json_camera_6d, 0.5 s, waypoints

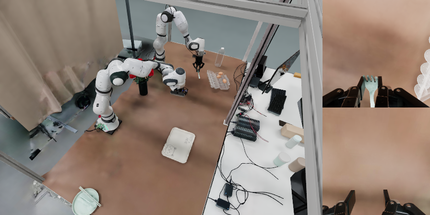R 169 -116 1580, 8 44 89, -95 -23 20, 52. L 424 -426 1980, 1 88 48, 100 -2 2, 25. Camera 1378, 0 -65 -76
{"right": {"position": [0.169, -0.116, 1.580], "rotation": [-0.288, 0.869, -0.402, -0.954, -0.226, 0.195], "gripper": 0.052}, "left": {"position": [0.424, -0.426, 1.980], "rotation": [-0.029, -0.483, 0.875, 0.999, -0.025, 0.020], "gripper": 0.025}}

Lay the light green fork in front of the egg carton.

{"right": {"position": [0.169, -0.116, 1.579], "rotation": [-0.289, 0.870, -0.401, -0.954, -0.226, 0.196], "gripper": 0.053}, "left": {"position": [0.463, -0.425, 2.102], "rotation": [-0.035, -0.501, 0.865, 0.999, -0.022, 0.027], "gripper": 0.000}}
